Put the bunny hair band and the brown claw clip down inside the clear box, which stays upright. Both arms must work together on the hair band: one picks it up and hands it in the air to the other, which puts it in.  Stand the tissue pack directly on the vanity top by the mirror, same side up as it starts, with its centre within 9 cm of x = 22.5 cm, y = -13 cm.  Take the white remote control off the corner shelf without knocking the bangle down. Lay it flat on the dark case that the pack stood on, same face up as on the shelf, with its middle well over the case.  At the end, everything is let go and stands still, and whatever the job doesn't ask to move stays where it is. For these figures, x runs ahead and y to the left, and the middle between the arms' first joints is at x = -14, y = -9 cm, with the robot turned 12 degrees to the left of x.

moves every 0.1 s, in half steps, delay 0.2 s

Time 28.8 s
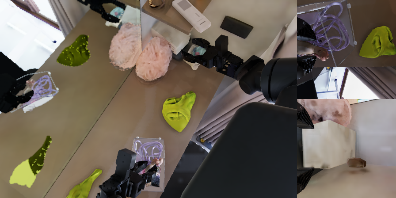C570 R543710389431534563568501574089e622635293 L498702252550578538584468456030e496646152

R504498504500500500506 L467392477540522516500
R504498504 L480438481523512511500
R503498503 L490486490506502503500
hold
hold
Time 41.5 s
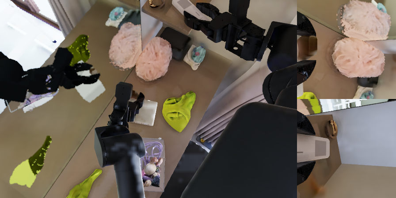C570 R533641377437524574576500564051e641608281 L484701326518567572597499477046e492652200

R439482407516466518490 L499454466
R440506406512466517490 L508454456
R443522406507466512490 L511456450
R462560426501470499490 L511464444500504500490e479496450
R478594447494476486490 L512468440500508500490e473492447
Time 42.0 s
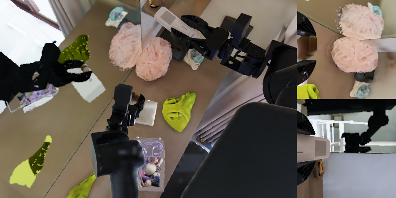C570 R517641354415508553553500585051e640609278 L485690316518567572597499476046e487652192

R498614476490486482490 L508480436499510504490
R508614494490490482490 L513488436499512504490
R525606532492502485490 L516498433497514503490
R534592560494512489490 L516502433497516503490
R542574581496518493490 L516502433497516503490
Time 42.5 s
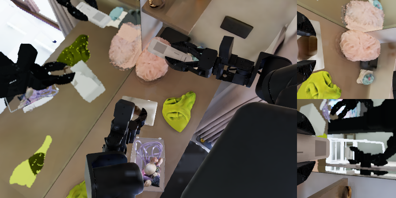C570 R519668353414524545546500589051e638615282 L487687299524569568594501466046e481649177

R545560592498522496490 L518502434497516503490
R547550599500524497490 L518502434497516503490
R549548600500526500490 L516504433497516503490
R549548600501526499490e463550504 L516504433496516502490
R550550599501526499490 L516504433496516502490
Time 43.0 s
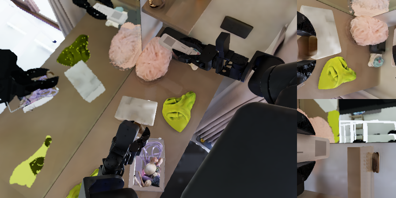C570 R530683373424528559561501579051e632623285 L491687284530571563589503454046e477644164

R537556592499522499490 L513502433497516503490
R525564587499518499490 L515502432497514503490
R501574566499510499490 L516502433497514503490
R482580552 L518502432497516503490
R473576538499500499490 L515504432497516503490
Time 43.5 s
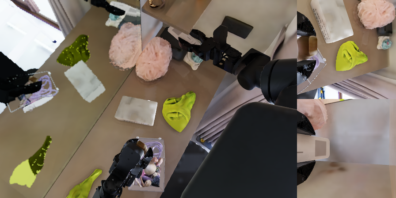C570 R538699395436530570574500567051e621635290 L494688267537574556582503442046e474635149

R474570531497500497490 L515504432496516502490
R481552518 L516504433496516502490
R490540510 L515502434497516503490
R497522503 L511500459499508501490
R500508500 L505500486
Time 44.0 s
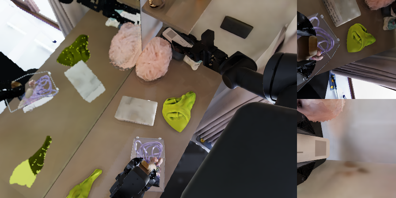C570 R533715401436532570574500568051e609644297 L497689250542576549572504431046e472624138

hold
hold
hold
hold
R501502499500498500519 L500514500488498507490
R501502499500498500519 L499532499475494518490
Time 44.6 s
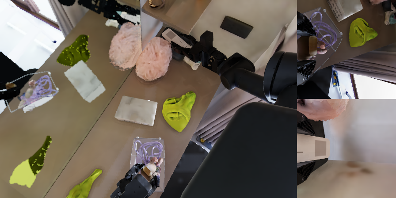C570 R532716401436532570574500568052e608645297 L497691248541578546572503431046e471625141

R504486496501500499516 L506542505465490525490
R508468491501500499507 L509552503457488531490
R516446477 L516548507471496522490
R524430465 L513548504483500512490
R525418441 L501546496490498505490
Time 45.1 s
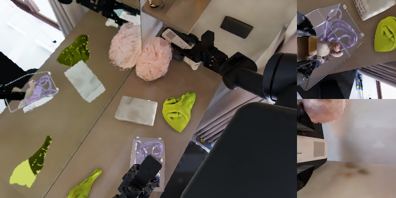C570 R534710398436532570574500568069e613641294 L497701248521594526578500437046e470636155

R527414427 L503536500
R518450451 L501520499499500501514
R508484483 L501506499500500500509e513508495
L500502500500500500507e510506495
L501504496
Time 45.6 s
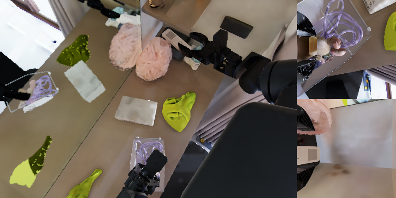C570 R538696387436532570573499568069e626632286 L498708248518596522578500437053e470639161

hold
hold
hold
L497486500
L497470500
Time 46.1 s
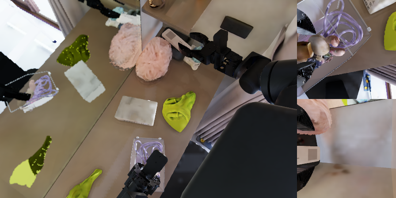C570 R538696387436532570573500568069e626632286 L498709247518596522578499437054e470639160

L494442500510502495500
L491426497518502487500
L483414489530500476500e545452373
L480406487541500468500
L478440485528496479500e543440395
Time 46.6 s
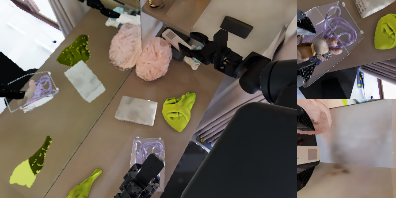C570 R538696387436532570573500568069e626631286 L497693247531588535576498436054e472633150

L478470491513496495500e520468453
L493492496
hold
hold
hold
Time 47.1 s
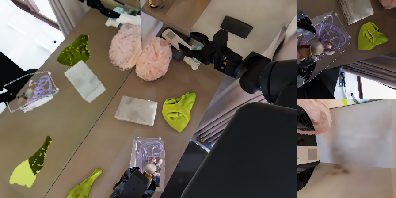C570 R538696387436532570573500568069e626631286 L494687245535583543578500437054e477626136

hold
hold
hold
hold
hold
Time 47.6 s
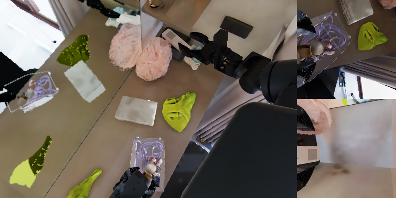C570 R538696387436532570573500568069e626631286 L494687245535583543577500437054e477626136

hold
hold
hold
hold
hold
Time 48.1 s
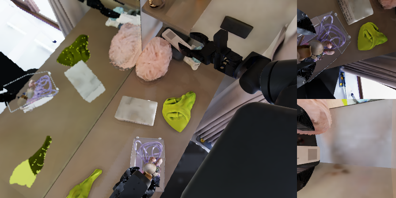C570 R538696387436532570573500568069e626631286 L494687245535583543577500437054e477626136

done
